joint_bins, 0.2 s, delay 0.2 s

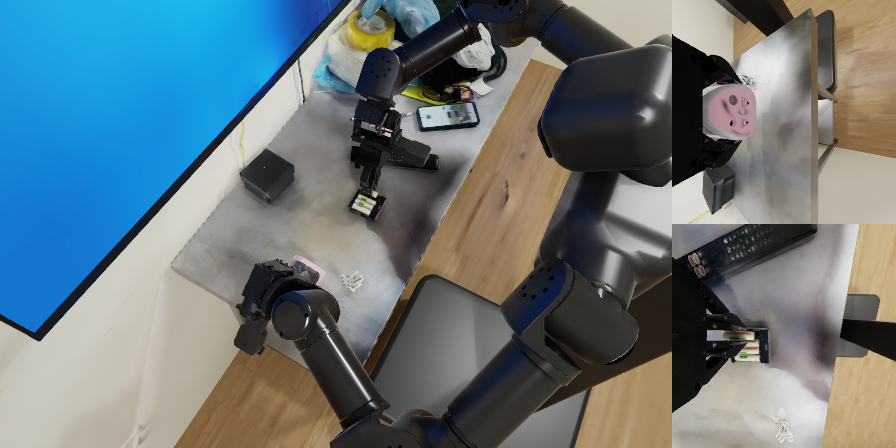R joints -92 -21 123 -72 11 -42 39, 445 -58 46, -8 21 -97, -3 98 22, 14. L joints -25 53 -28 -102 178 -28 83, 443 260 90, -1 -51 -86, 100 0 -1, 77. Camera 174 574 1059, 25 -43 -87, -87 -50 0

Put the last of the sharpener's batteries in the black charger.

133 139 129 156 118 103 129 0 128 128 128 128 128 128 128 149
